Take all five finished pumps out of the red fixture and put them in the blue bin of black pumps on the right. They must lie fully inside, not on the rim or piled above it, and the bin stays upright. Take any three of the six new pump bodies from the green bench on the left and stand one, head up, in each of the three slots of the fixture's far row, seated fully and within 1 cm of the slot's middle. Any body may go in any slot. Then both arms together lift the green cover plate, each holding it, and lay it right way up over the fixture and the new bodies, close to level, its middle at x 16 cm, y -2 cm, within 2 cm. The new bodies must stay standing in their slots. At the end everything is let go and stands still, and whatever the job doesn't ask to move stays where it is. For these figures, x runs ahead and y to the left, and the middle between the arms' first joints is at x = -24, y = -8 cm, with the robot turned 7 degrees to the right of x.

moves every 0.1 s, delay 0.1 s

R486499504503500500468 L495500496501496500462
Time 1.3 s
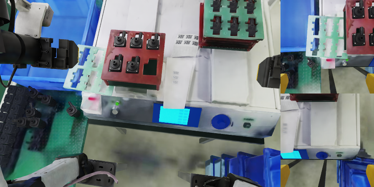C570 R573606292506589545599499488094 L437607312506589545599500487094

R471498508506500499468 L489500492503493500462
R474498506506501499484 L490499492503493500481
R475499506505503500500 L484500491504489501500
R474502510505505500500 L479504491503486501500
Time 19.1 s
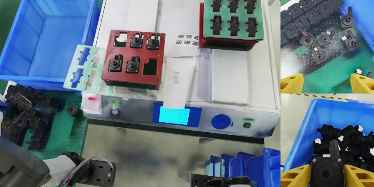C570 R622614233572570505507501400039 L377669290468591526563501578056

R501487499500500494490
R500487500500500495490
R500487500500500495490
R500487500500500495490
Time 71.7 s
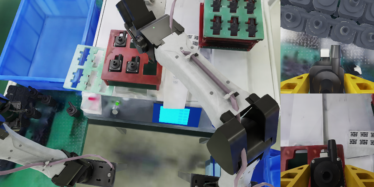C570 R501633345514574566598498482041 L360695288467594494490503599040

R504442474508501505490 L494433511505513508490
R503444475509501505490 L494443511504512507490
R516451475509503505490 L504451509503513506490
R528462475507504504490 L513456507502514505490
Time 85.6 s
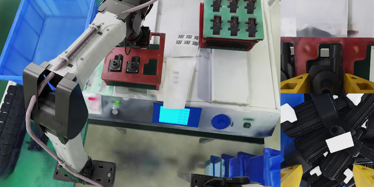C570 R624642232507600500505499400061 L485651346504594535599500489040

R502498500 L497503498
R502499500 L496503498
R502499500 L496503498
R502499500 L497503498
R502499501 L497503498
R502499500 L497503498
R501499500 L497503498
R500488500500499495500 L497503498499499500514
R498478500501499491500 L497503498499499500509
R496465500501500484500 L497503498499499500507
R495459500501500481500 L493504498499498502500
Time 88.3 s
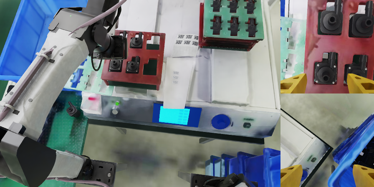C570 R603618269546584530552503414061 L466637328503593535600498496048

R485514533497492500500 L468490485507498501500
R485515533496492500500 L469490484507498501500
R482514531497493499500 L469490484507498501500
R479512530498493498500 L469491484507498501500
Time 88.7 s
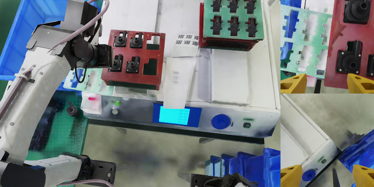C570 R596618281542582538564503423061 L455638322500592538600499501048

R477511527498493498500 L470491484506499501500
R475512525498494498500 L471492484506499501500
R473513524498494498500 L471493484506499501500
R473512523498495498500 L472494484506499501500
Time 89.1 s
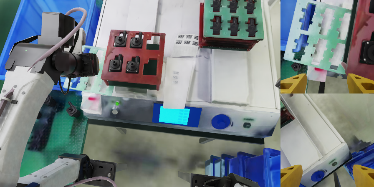C570 R586618291538580546575503434061 L444638317498591541600500505048

R472512520498496498500 L471495485506500501500
R470513519498496498500 L471496486506500501500
R470512517498497497500 L472497486505500501500
R469510516499498497500 L474498486505501501500
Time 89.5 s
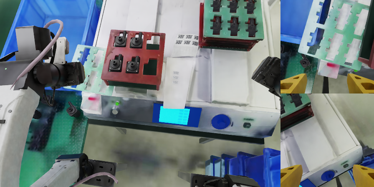C570 R574618298533578552583503444061 L434639311496590543599500510048

R469507515500499497500 L474499487505501502500
R469502516502499497500 L473500488505501502500
R468501515502500498500 L473502489504501502500
R466499514503500498500 L473503489504501502500
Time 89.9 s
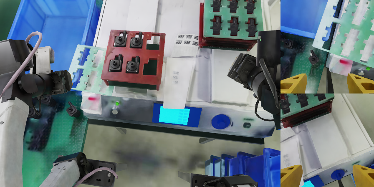C570 R560620303529578556588502452061 L423642306494590543599500514048

R465496514504500498500 L473503489504501502500
R465496512504501498500 L473506490503501502500
R465497511503501498500 L473509492503501501500
R465500510503502498500 L474512492501501501500
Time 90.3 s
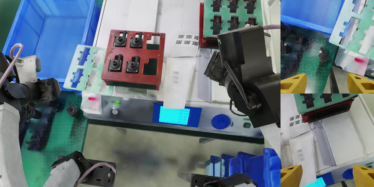C570 R546619306524576560591503459061 L413645301492590543598500519048

R465501509503502497500 L474515492501501500500
R464501509503502497500 L474515493501501501500
R465500509503501497500 L474513493501501501500
R464500510503501498500 L474514494501501501500
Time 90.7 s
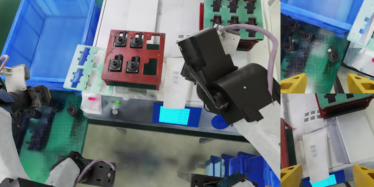C570 R532620308521576562593504464061 L403651298490590542597500523048

R464500509503501498500 L474515495501500501500
R463501509503501498500 L475516495
R462501509503501497500 L475516495501500501500
R462501510504500497500 L474517496501499501500
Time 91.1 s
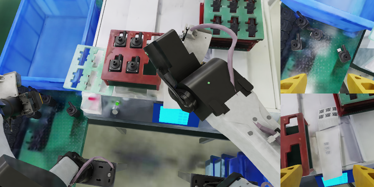C570 R517620309517575564595504469061 L393657295489590542596500526048

R462502510504500497500 L475517496500499500500
R462502510504500497500 L472515497500499501500
R461502510504500498500 L468511500501499503500
R462503509504500497500 L464506502503499504500
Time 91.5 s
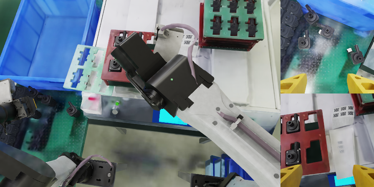C570 R503621311514574566597504475061 L384665292488591539595499530048

R461503509503499497500 L465507504503499504500
R460503509504499497500 L464508506503499505500
R461504509504499497500 L466509507503499505500
R461505509504499497500 L469513508502499504500
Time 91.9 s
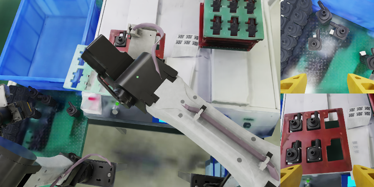C570 R489621313510573568598505480061 L375672291486591539594500533048

R460506510503499497500 L471516509502499503500
R460507509503499496500 L473518510502499503500
R463515512504499496500 L477520511502499503500
R467523515504499497500 L481522513502500503500
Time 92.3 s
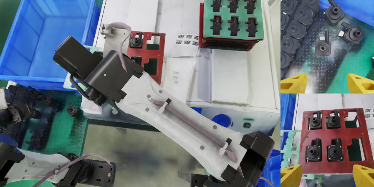C570 R475621315507572569599505485061 L369682292486591538594500535048

R471526517504499497500 L484522512
R482520513503500496500 L489512510
R491521509502500494500 L492506509
R496521508501500494500 L491502510502500502500
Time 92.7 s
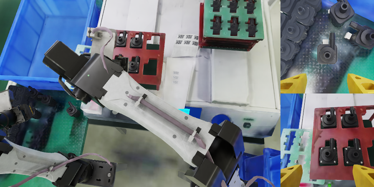C570 R467628318505571570599506487061 L366690294486591538594500535048

R499524508501501494500 L492503510
R501530507500501492500 L492503509
R504532505499501491500 L491499510502499503500
R505530505499501491500 L493499509
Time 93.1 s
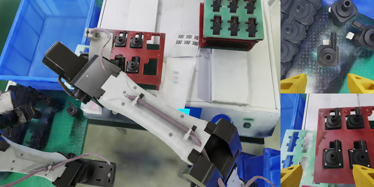C570 R465630320503570571599507489061 L366693294486591538594500535048

R505526505499501492500 L496500508501499501500
R504524505499501493500 L500503505
R504524504499502493500 L502505504
R505526505499502493500 L503505504500500500500
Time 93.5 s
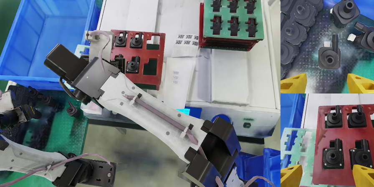C570 R464632320503570571599506490061 L365694294485591539593500536048

R505525505499502493500 L504504503
R506523504499502493500 L503503503
R506521504499502493500 L501501504
R506521504499502493500 L500500505
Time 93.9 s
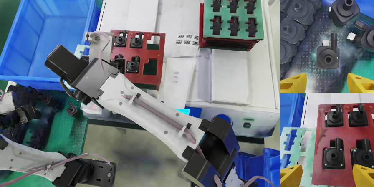C570 R464633320504570571599505490061 L366695294486591538593500536048

R506520504499502493500 L500500505
R506520504499502493500 L500500505
R506520504499502493500 L500500504
R506520504499502493500 L500500504
R506519504500502494500 L500500503
R506516504500502494500 L500500503
R505509503500501496500 L500500503
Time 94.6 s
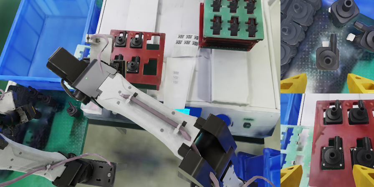C570 R465637320506571570599502489061 L366695295485591539594500535048

R504503503
R504502502
R503502502
R503502502
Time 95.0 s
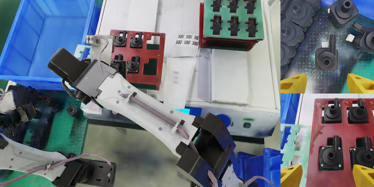C570 R465638321507571570599501489061 L366695295486591539594500535048

R503502502
R503502502
R503502502
R503502502
R503502502
R502503501
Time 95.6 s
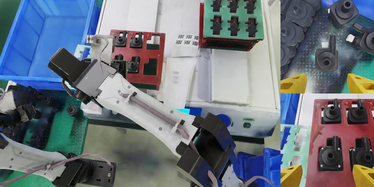C570 R465638321508571570599500489061 L366696295485591539593500536048

R501503501
R501502500
hold
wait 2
R501508503500501500487 L492501506501501501507
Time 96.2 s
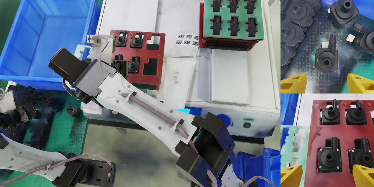C570 R466638321509571570599500488061 L366696295485591538593500536048

R502515506500501500487 L485504512502501503507
R502520509500501500493 L484508514502502503500
R503521509 L486509514502502503500
R502520508 L490511511
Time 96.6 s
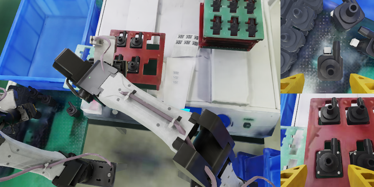C570 R466642324509570571599500487049 L363699298485591539594501535054

R500518506 L492511510
R499513504 L493507508
R499509502 L496504505500500501500
R498506501 L497502503
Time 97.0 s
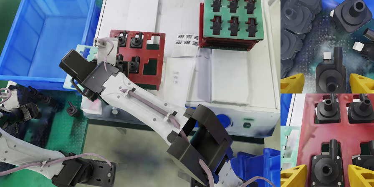C570 R467647326510570571599499487049 L363704299485591539594501534054

R498505501 L498502501500500500500
R498506501 L501504499
R498507501 L502505499499499498500
R498506500 L503506498
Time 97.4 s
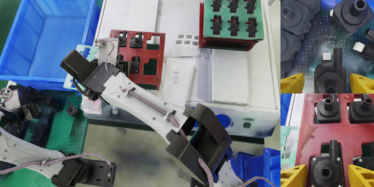C570 R467648327510570571599499487049 L363705300485591539594501534054

R498505500 L503505498
R498505500 L502503499
R498505499 L503502499
R499505499 L503502498
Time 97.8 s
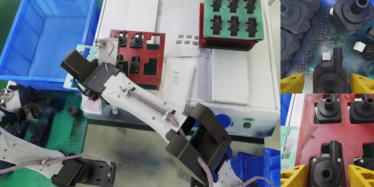C570 R467648327510570571599499487049 L363706300485591539594501534054

R499505499 L503502498
R499504499 L503502498
R499504499 L503502498
R499504499 L503502498
R499504499 L503502498
R499504499 L503502498
R499504499 L502502498
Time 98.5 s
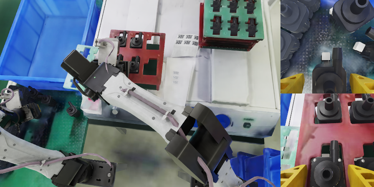C570 R467649327510569571599499487049 L364706300485591539594500534054

R499504499 L501501499
R499504499
R499504499
R499504499
R499503499
R499503499
R499504499
R499503499
R499503499
R499503499
R499504499
R499504499
R499503499
R499503499
R499503499
R499503499499499500460 L500500499500500500460
R499503499499499500460 L500500499500500500460
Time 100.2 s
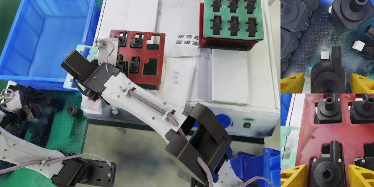C570 R467649327510569571599500487044 L364706299486591538594500534047

R500503499499499500461 L500500500500500500462
R500503499499499500461 L500500500500500500461
R500503498499499500461 L500500500500500500461
R500503498
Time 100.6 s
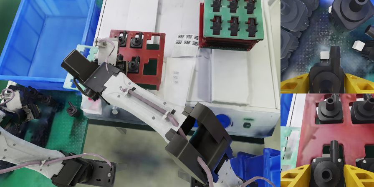C570 R467649327509569571599500487039 L364706299486591538594500534040

R500503498
R498489500500499501490
R496474501501499503490
R495469502502499503490
R493458504503500504490 L496488502501500501490
R493447506505500504490 L493476504502500503490
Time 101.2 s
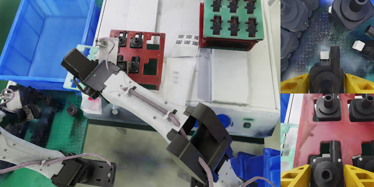C570 R468648326510572568599498488039 L364706299486591538594500534040

R493438506506501505490 L488461507503500505490
R494435505507501505490 L481448511505501507490
R496432496508501506490 L480437514506501509490
R498430487509501507490 L481432514506502509490
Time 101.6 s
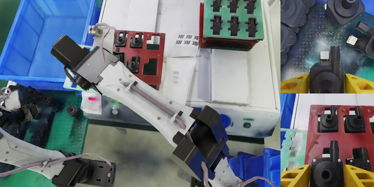C570 R467635326510573568599497488039 L366701298489592536594498534040

R504441480508502506490 L486431513506503509490
R507448475507502506490 L489432512506504509490
R509452477508503506490 L490440512506504509490
R523452482508505506490 L496441511507505509490
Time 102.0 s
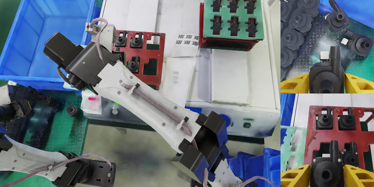C570 R469629321511575566599495489040 L366687298488592537594499534040

R537456486508507506490 L503440510507506508490
R545460489508507505490 L508438509507507508490
R548461492508508506490 L514445508507507507490
R550462495508509506490 L519454506507507505490
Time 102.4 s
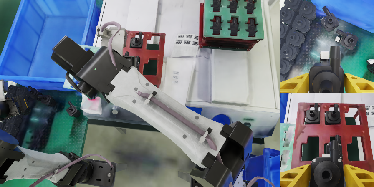C570 R478626315513575565599495486040 L370675297488592538595500531040

R548465494508508506490 L525462503506506503490
R546467494507507506490 L528466501506506502490
R546469493507507505490 L528466501506506502490
R545470493506507505490 L526464502507506503490
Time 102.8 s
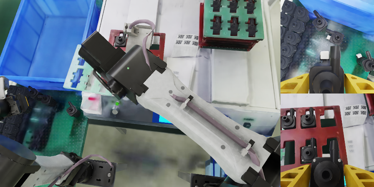C570 R493623314517575563597496478040 L378666296489591539596500527040

R545471492506506505490 L526462503507506503490
R545472492506506504490 L527463502507506503490
R545473492506505504490 L527464502507506503490
R544474493506505503490 L526462504508505503490
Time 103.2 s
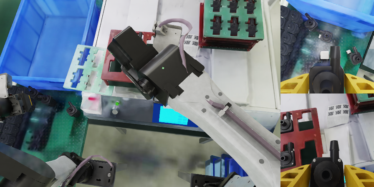C570 R508622312521576561595497470040 L386657295489590542597501522040

R544475492506504503490 L526459506508505504490
R543475492506504502490 L524457508509505504490
R544476492506504502490 L524457509509504504490
R544476492506504502490 L524456510510504504490
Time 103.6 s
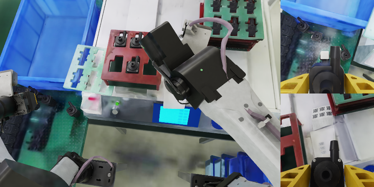C570 R523620310525577559593498463040 L395650295491589544599501517040

R543477492505503501490 L524455510510503504490
R542478492505503501490 L526456510509503504490
R542479491505503501490 L527458510509503503490
R541479491505503501490 L526460509508502503490
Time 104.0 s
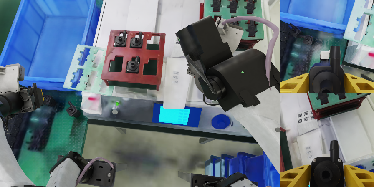C570 R538619308528578556590499457040 L405643297494588548599501512040

R541479490505503501490 L526462509508501503490
R540479490505502500490 L527463510508501503490
R539480489505502500490 L526464509508500503490
R539480488505503500490 L526465510507499502490
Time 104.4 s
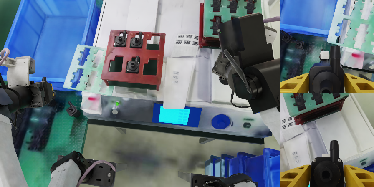C570 R552618306531579553587500450040 L415637300497586550600501506040

R539481486504503500490 L527466510507499502490
R537481485504503499490 L526466510507499502490
R536481483504504499490 L526470511506498501490
R535482480504504499490 L525472514505498501490
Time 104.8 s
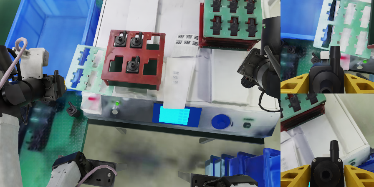C570 R566616303534580550583500443040 L426632303499586551600501501040

R535482479503505499490 L524476515504498500490
R533481476503505499490 L524477515504497500490
R532478475504506499490 L525476515504497500490
R531475476506506498490 L525474515505498500490
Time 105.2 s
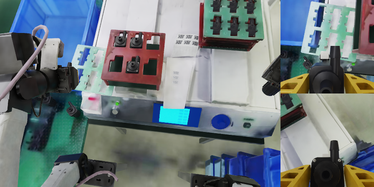C570 R580616296537582544576500435040 L437629307502586550600500497040

R529472474507507497490 L525474516506497500490
R527470472506507497490 L525476516506498500490
R526469470506508497490 L525476516505498500490
R525468469507508496490 L525477517505497500490
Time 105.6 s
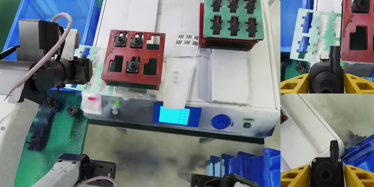C570 R591616287540584537568500427040 L447627312503587550600500494040

R523469467507509496490 L526477518505497500490
R520471466506509496490 L525478518505497499490
R518472465505509495490 L525479519505498499490
R517473464505509495490 L526480519505498499490
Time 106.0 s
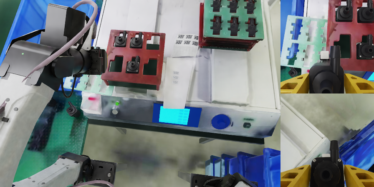C570 R600614276543585530556500417040 L457625317504587549600500493040

R516473464505509495490 L526480519505498499490
R517475465504509495490 L526481520505498499490
R517477466503509496490 L526482520505498499490
R518480466502509496490 L526483520504498499490
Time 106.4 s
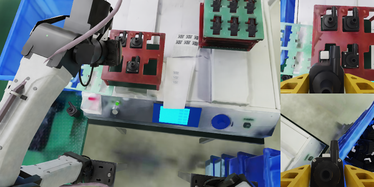C570 R607614263545587521543500410040 L467625323505587548600499491040

R519482467501509497490 L526484521504498499490
R519484467501508498490 L526483521504498499490
R519485467500508498490 L526483521504499499490
R516493471500507500490 L527483521504499499490
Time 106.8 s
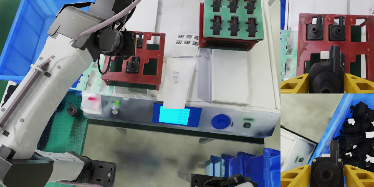C570 R614615250543589513528500404040 L477625329505588547600499490040

R514503475499506502490 L527484521504499499490
R512510476499506505490 L527484521504499499490
R510519481498505507490 L527485521504499499490
R509526485498505510490 L527485521504499499490
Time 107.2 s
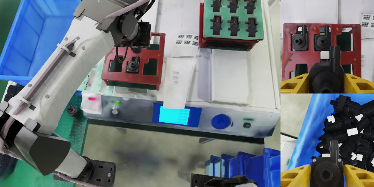C570 R619620240536593507517500402040 L487626335505589545599500489040

R508530488498504511490 L527485521504499499490
R509529489498504510490 L522490520504499499490
R509525491499503508490 L516494518505499498490
R508520494499503506490 L510495515504499499490
